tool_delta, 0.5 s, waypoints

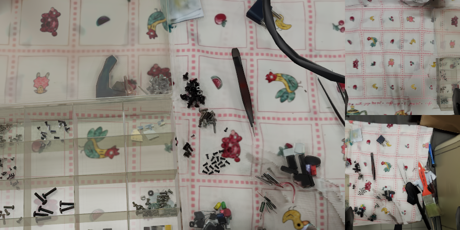R 205 524 264, -4 88 46, 100 2 5, 98. L -340 531 248, -3 89 45, 100 2 4, 98. Camera 825, 0 94 35, 100 0 0

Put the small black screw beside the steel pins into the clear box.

R482471546500489500420
